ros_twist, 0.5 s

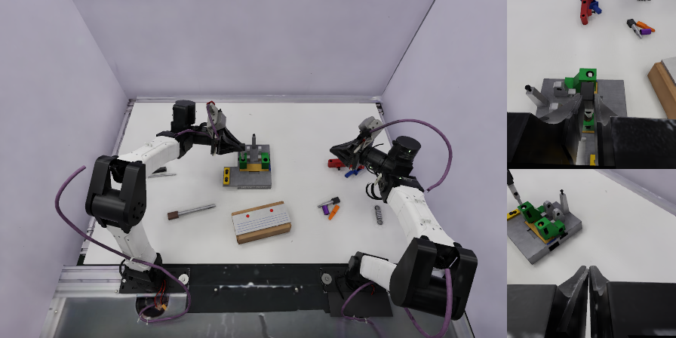R 346 -248 209, 69 70 -18, 71 -71 0, 0. L 382 50 173, 0 -99 -16, -100 0 0, 13. Camera -109 13 853, 51 -1 -86, -1 -100 1

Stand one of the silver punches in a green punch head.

right_twist: {linear: {x: 0.000, y: 0.000, z: 0.000}, angular: {x: 0.00, y: 0.00, z: 0.00}}
right_gripper: {position: 0.000}
left_twist: {linear: {x: 0.000, y: 0.000, z: 0.000}, angular: {x: 0.00, y: 0.00, z: 0.00}}
left_gripper: {position: 0.000}
